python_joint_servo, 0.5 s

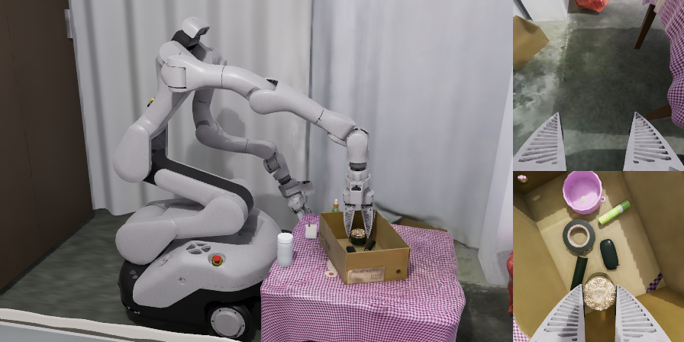R joints 39 0 -157 -32 -109 12 -55, 641 -168 51, 7 1 -100, -100 2 -7, 54. L joints 67 1 1 -102 1 55 0, 433 230 -143, 50 1 -86, -2 -100 -2, 119. Base. Camera 682 -1845 878, -22 91 -34, 97 24 0
right.servo_j([0.676, -0.007, -2.749, -0.555, -1.898, 0.205, -0.956])
right.gripper.move(0.054)
left.servo_j([1.167, 0.009, 0.015, -1.788, 0.014, 0.965, 0.000])
left.gripper.move(0.119)
base.move(0.000, 0.000, 0.000)

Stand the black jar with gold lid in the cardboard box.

right.servo_j([0.658, -0.002, -2.748, -0.538, -1.896, 0.195, -0.957])
right.gripper.move(0.069)
